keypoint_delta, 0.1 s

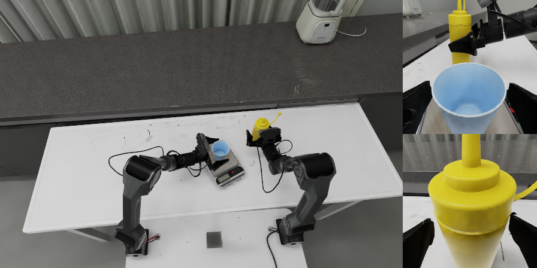R 255 920 564, -18 30 94, 98 0 19, 100. L 76 919 462, 91 23 35, 35 2 -94, 99. Camera 1018, -1 86 51, 100 1 0

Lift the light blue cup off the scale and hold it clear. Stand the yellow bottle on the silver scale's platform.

R500500500 L496499508500494478512496491
